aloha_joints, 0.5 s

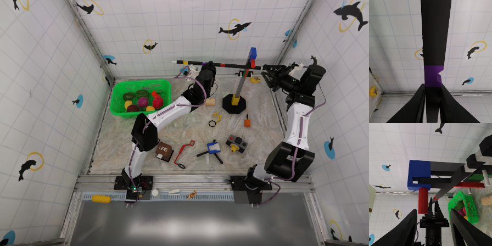R joints -25 81 77 -7 -63 75, 402 -328 391, 79 61 -9, -2 -13 -99, 36. L joints -49 123 113 10 -34 -89, 489 -100 353, 97 -23 0, 0 -2 100, 14. Camera -177 1 945, 50 4 -87, 1 -100 -4
[-0.857, 2.152, 1.967, 0.170, -0.601, -1.554, 0.14, -0.438, 1.413, 1.338, -0.124, -1.103, 1.316, 0.38]

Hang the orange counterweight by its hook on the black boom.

[-0.851, 2.158, 2.061, 0.067, -0.596, -1.469, 0.00, -0.453, 1.460, 1.463, -0.864, -1.046, 0.675, 0.37]
